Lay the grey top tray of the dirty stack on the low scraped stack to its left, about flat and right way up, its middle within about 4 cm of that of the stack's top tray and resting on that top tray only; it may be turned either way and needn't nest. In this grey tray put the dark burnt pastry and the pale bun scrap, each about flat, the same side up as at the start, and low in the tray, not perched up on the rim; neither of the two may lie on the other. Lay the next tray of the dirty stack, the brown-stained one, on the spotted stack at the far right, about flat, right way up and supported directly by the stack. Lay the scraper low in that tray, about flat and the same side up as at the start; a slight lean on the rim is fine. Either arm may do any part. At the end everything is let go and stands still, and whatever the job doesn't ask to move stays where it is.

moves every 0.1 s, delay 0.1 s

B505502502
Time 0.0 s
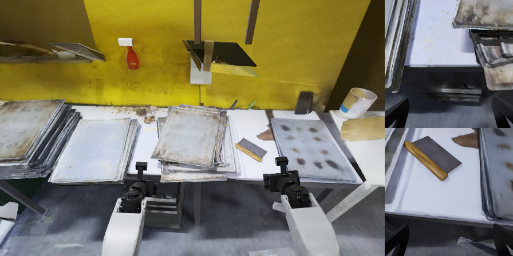C544 R586683363510560579599485498089e574653211 L442685362493562578599515497089e448653211 E500544

R501497502 B509503501
R501497502 L501498501 B514505500
R501498501 B517506500
R501497501 B518507500
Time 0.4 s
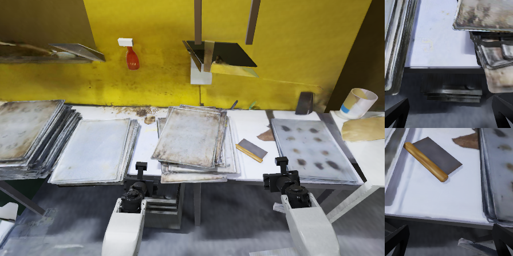C544 R586683363510560579599485498089e574653212 L442685363493562578599515497089e448653212 E500544

R500498501 B519507500
B519507500
B519507500
B519507500
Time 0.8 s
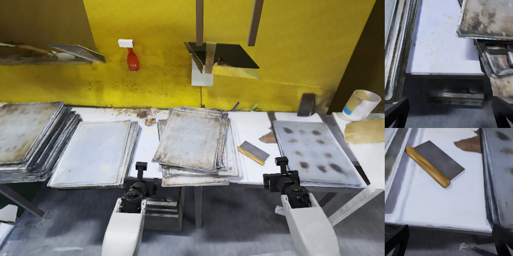C544 R586682365509560579599485500089e578653213 L443685362491562578599515500089e452653211 E500544

B519507500
B518507500
B518507500
B518506500
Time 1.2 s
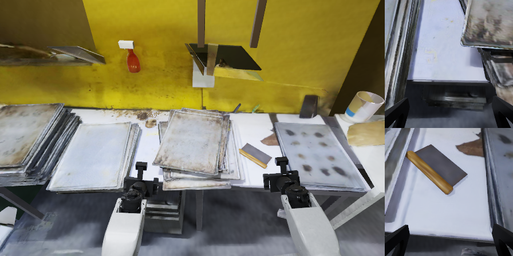C544 R585681364508560579599485501089e577652212 L441684361491562578599515500089e450652210 E500544

B519506500
B519506500
B519507500
B519507500
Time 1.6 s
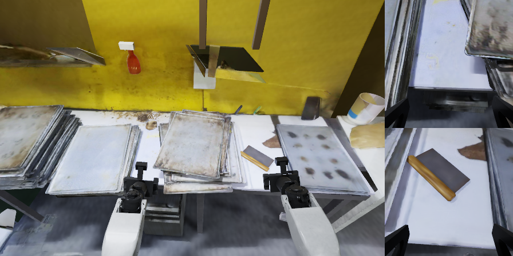C544 R584686363509560579599485500089e575657211 L440688360491562578599515499089e448657209 E500544

B519507500
B519507500
B519507500
B518507500
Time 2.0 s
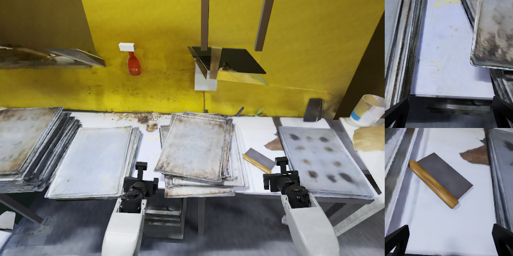C544 R587687368508560579599485501089e579658216 L443689364491562578599515500089e453657213 E500544

B518507500
B518507500
B519507500
B519507500
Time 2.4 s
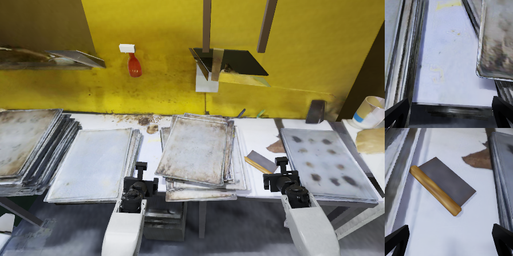C544 R582685367509560579599485500089e573655215 L438687364491562578599515499089e447655213 E500544

B519507500
B519507500
B519507500
B518507500
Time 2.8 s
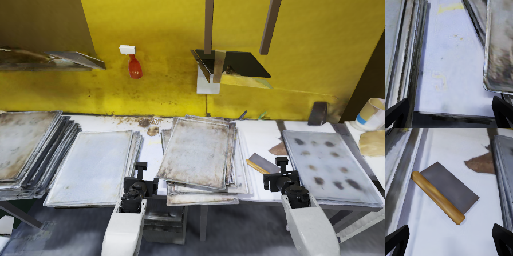C544 R585684368508560579599485501089e578654216 L441686364491562578599515500089e451654213 E500544

B518507500
B518507500
B519507500
B514505500
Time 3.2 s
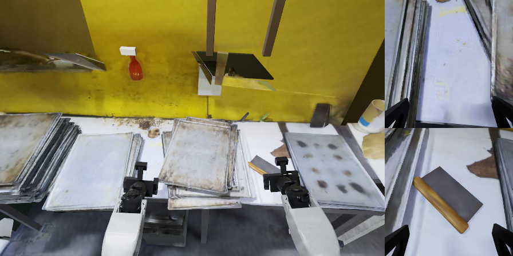C544 R588682367509560579599485501089e580653215 L444685364491562578599515500089e454653212 E500544

B510504500
B505502500
hold
hold
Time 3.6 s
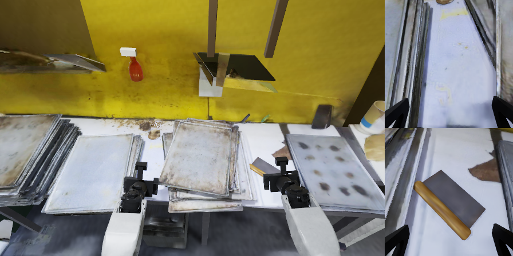C545 R587683363509560579599485500089e577654211 L443686361492562578599515499089e451654210 E500544

hold
R493500504501497497460 L500500499502502503460
R486500507501494495460 L501499498504504506460
R476500512502490492460 L502498496506508510460
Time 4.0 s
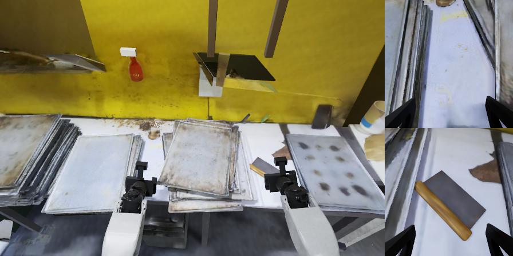C545 R584684364509560580599483502065e578654212 L443685361492560580599517498065e450654209 E500544

R475497517504488489477 L500500493506509512478
R474496519504487487493 L499500493507510514494
R473496519504486487500 L499499493508510514500
R474496519504486487500 L501498493508511514500
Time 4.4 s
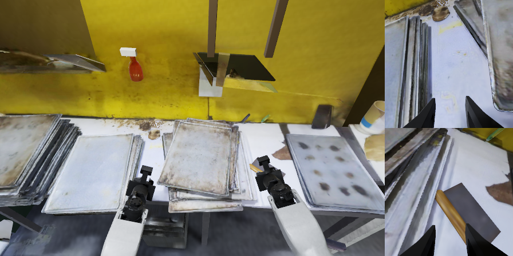C545 R572684369503556583594469517032e583653216 L445684360493550586594533488032e441652205 E500544

R475496519504486487500 L500498493508511515500
R475496519504486487500 L500498494508511515500
R475496519504486487500 L499498494508510514500
R476496519504486487500 L500499494508510514500
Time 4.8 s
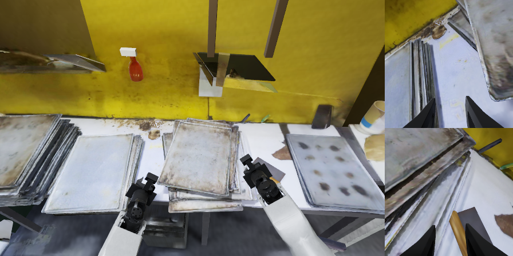C545 R560684375495552585582453533032e590652223 L446681358499538593583552480032e431650201 E500544

R476496518504486487500 L501500493507510514500
R476496519504486487500 L501502493507511514500
R476496519504486487500 L500502493508510514500
R476495519504486487500 L499505494508510515500
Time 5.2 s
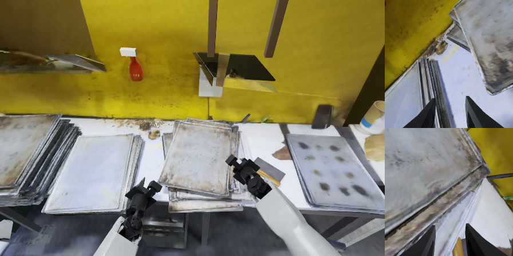C545 R548684381487550586564438546032e594649233 L448680356506527596568569476032e422647199 E500544

R477495519504487487500 L500508493508510515500
R477495519504487487500 L501511493508511514500
R475495519504486488500 L500511495508510514500
R475495520504486488500 L500512495507510514500
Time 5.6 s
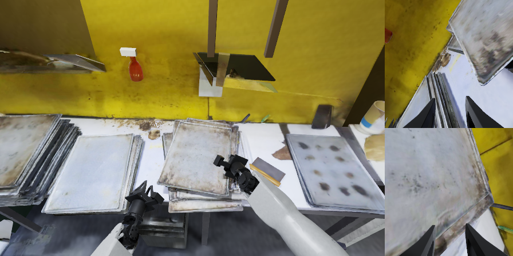C545 R536684386478549585542426553032e596645243 L449683353516517597549584477032e415643199 E500544

R476495521505486487500 L501509496508511514500
R475495521505486487500 L500508497508511514500
R473495520504486487500 L499509497508510514500
R472494520504486488500 L500509496508510514500
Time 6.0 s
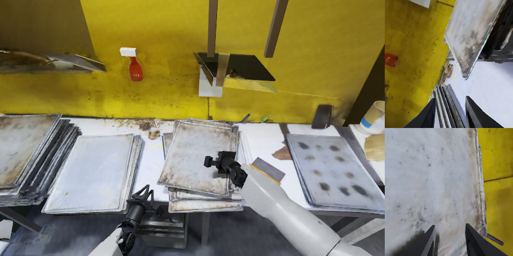C545 R525685392470549582517418555032e595641255 L451687351528510595529594482032e409641201 E500544

R469493520504486488500 L501510496508510514500
R468494520504486488500 L500510496508510514500
R468494520504487488500 L499509497508510514500
R469494520503488489500 L499507498506508511500
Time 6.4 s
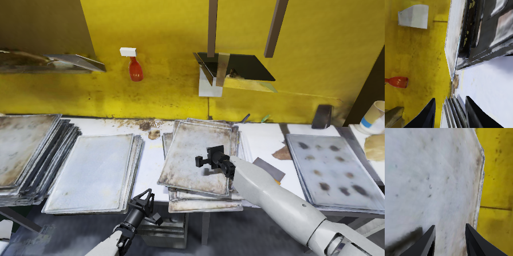C545 R513685398463551578492415552032e591636266 L453691348540505591508599491032e405638205 E500544

R469494519503488490500 L498505499505506508500
R478502514503492494500 L499502500503503504500
R487511509502495497500
R496518504
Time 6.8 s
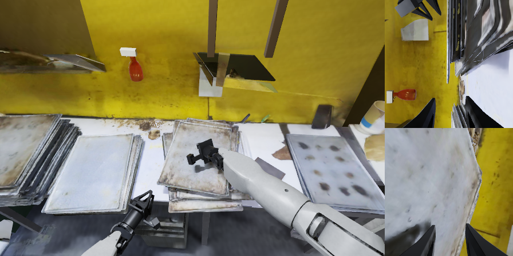C545 R503684405458552574475415546032e584631275 L453692348546504589499600496032e403637207 E500544

R499523498
R501518500
R499517499
R494514497
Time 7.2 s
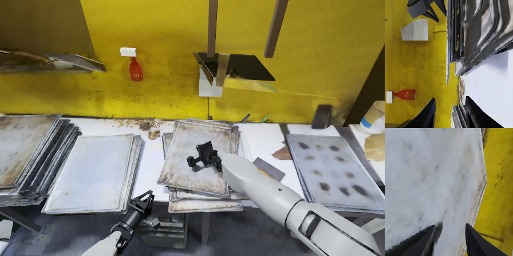C545 R503689406458551575475414544032e580631276 L453692348546504589498600496032e403637207 E500544

R492513494497500498500
R486513492497500498500
R481512491497500498500
R477512490497499499500
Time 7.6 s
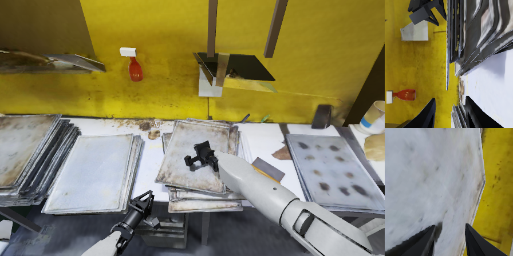C545 R500689407459550576475413543032e577631277 L453692348546504589498600496032e403637208 E500544

R475512489496499499500
R480512490497499499500
R485512491497499498500
R494506492497499498500
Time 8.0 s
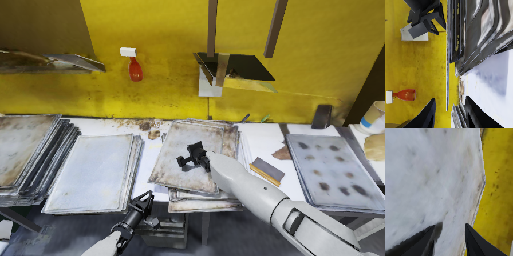C545 R491689406458550576475413543031e572630278 L452692348546504589498600496032e403637208 E500544

R499500493497499498500
R501493494
R504489497
R505491500
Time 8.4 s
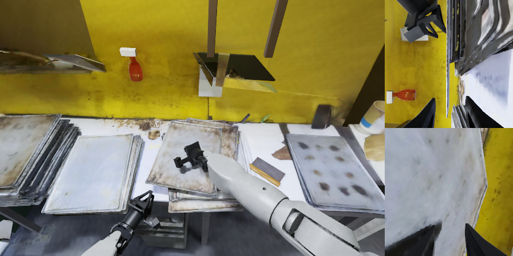C545 R489688404458553573473415546031e572630278 L452692348546504589498600496032e403637208 E500544

R506492499
R506492498
R507491498
R507494499
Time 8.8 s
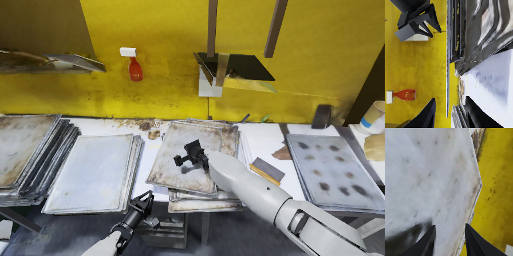C545 R489684403457553573473415545031e575630278 L452692348546504589498600496032e403637208 E500544

R506495499
R506495498
R506495498
R506496499
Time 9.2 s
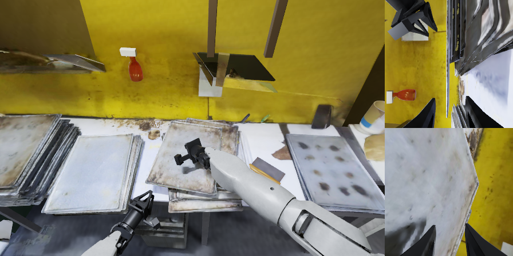C545 R490681403457553573473415545031e577630277 L452692348546504589498600496032e403637208 E500544

R506499499
R505501500
R504502500
R504503500
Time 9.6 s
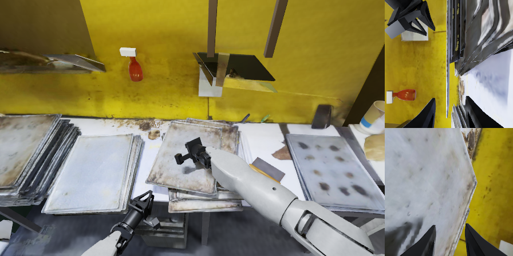C545 R490680402457553573473415545031e578630277 L452692348546504589498600496032e403637208 E500544

R504502500
R504502500
R503502500
R502501500
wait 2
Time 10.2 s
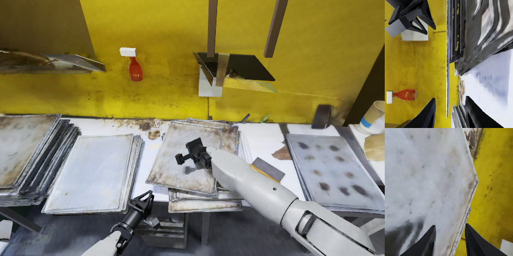C545 R491680402458553573473415546031e579631277 L452692348546504589498600496032e403637208 E500544

R505495492
R509489483
R514485476
R518486473
R519487471 L500500509
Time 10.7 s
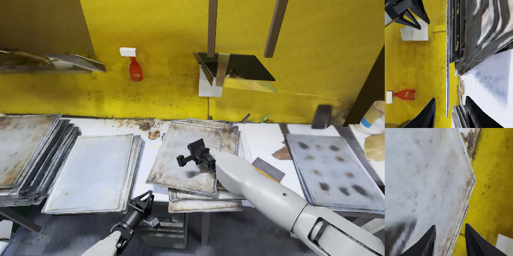C545 R494675396458553573473415546031e586632273 L452692348546504589498600496032e403637208 E500544

R518488471 L500500517
R518492469 L503498524
R518495468 L509496527
R518499467 L514497526
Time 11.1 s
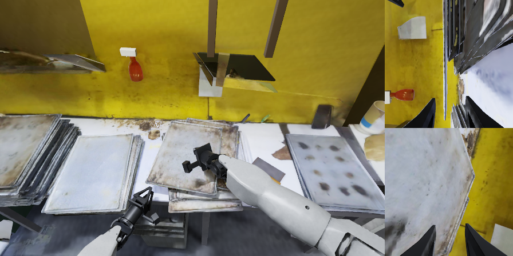C545 R501670384458553574473415546031e599634266 L452693354546505589497600496032e404638212 E500544

R519502467 L515499524
R519503467 L514499522
R519503468 L512499521
R519503468 L508498513500501500468
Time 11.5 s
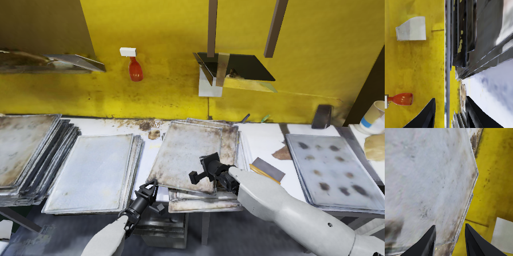C545 R507670372458553573473415546031e609635257 L456693362546504589498600496032e409641219 E500544

R519503468 L504498505500501500468
R518503467 L502498501501500500482
R519503467 L501500499501500499495
R518503467500502500500 L501498499501500499495
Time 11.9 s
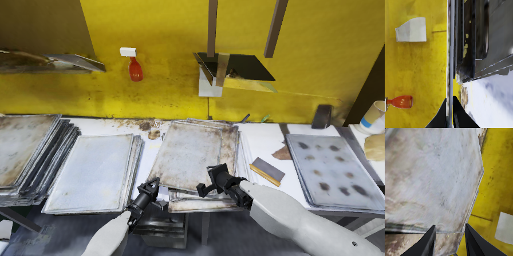C545 R514671359458554573473416547031e618634248 L458692365546504589498600496005e411641222 E500544

R519504468 L500497500502500499495
R517507468501504500500 L501491498503500499495
R518509468502506500500 L501483497505500498495
R516512467502509501500 L501476493505500497495
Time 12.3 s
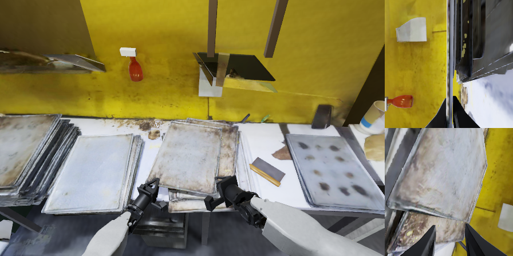C545 R521672348462553576476415547031e626634238 L458692364546504589498600497005e410641221 E500544

R514514468502509501500 L500470493506500496495
R508511478501506500500 L498474498505500497495
R507509482501506500500 L498476500505499497495
R508505486502507501500 L498476500505499497495
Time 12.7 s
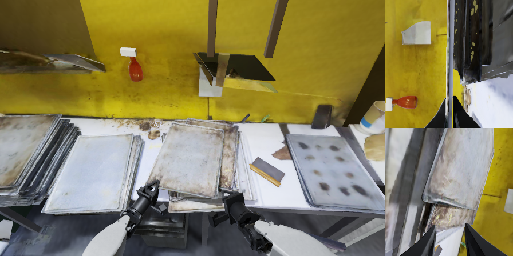C545 R527678337470551581482414548031e628635227 L459689360547502588499600498006e408640217 E500544

R507504486502506501500 L499476498505500497495
R504509484500505501500 L499479499504500498495
R503506488501504501500e491508479 L499482501504499498495
R501504491501503500500e490509479 L499484504504499497495
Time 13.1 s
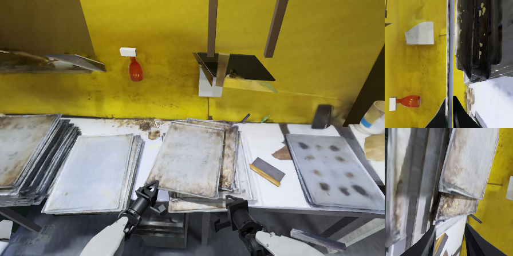C545 R531679333478549584486413547031e628636222 L459686358547501588499600499006e406639215 E500544

R499505490500503501500 L499485505504499497495
R496505489 L498484505504500497495
R499503492501502501500 L498485505504500497495
R501501494502503501500e490507482 L499485505504499497495
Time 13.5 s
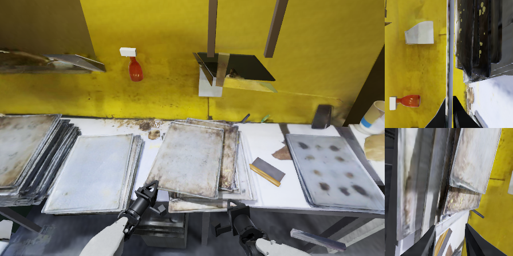C545 R532681330481549585488413547031e626638215 L458686358547501588499600499006e406639215 E500544

R500501495e488508481 L500487505503499498495
R495503493 L500492503
R492503494 L500496501
R496499499
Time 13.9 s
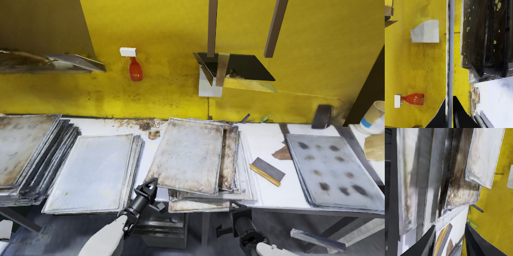C545 R533681329484547587490412546031e623640211 L458682359547498588501600502006e406639215 E500544

R497499500
R497499500
R497499500
hold
